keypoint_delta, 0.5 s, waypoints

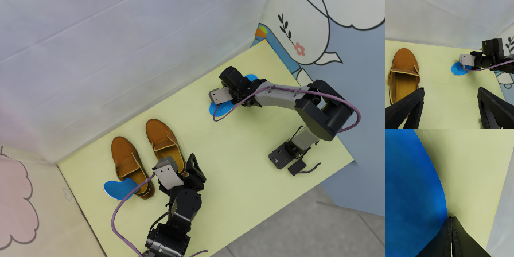R 144 1038 337, -20 89 41, -43 -46 78, 0. L -26 762 27, 3 55 83, 82 -49 29, 61. Camera 1051, 0 99 16, 100 0 0

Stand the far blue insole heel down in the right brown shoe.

R507469518544529398477509494 L500500500497502499504498501
